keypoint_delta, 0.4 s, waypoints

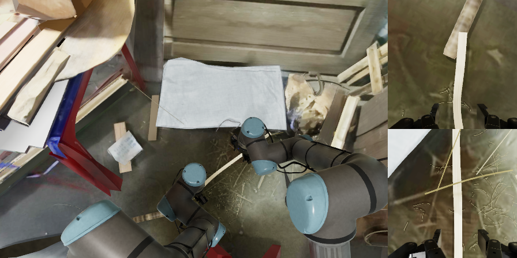R 203 1267 414, 0 100 1, 59 0 -80, 56. L 1 1258 245, 0 100 0, -61 0 79, 57. Camera 1311, 0 92 39, 100 0 0

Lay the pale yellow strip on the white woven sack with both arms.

R496519498502500496497500504 L502522499504499497498499505
